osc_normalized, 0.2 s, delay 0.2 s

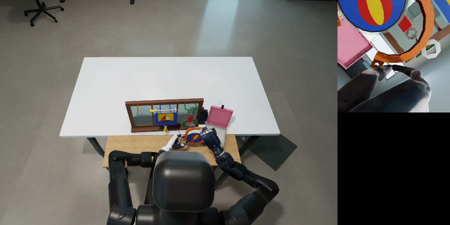R 477 -152 237, 97 8 -21, 7 78 62, 0, tips 0 97 165, 2 122 176, -12 97 120, -32 101 120, -51 103 118. L 454 -67 106, 6 -98 -18, 98 9 -17, 12, tips -13 114 154, -13 154 160, 5 116 106, 20 117 104, 41 119 104. Camera -81 41 1200, 56 1 -83, 3 -100 1

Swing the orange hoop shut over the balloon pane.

[-0.002, -0.015, -0.034, 0.092, -0.014, -0.018, 1.00, 0.000, 0.000, 0.000, 0.000, 0.000, 0.000, 0.000, 0.000, 0.000, 0.000, 0.000, 0.000, 0.000, 0.000, 0.000, 0.000, 0.000, 0.000, 0.000, 0.000, 0.000, 1.00, 0.000, 0.000, 0.000, 0.000, 0.000, 0.000, 0.000, 0.000, 0.000, 0.000, 0.000, 0.000, 0.000, 0.000, 0.000]
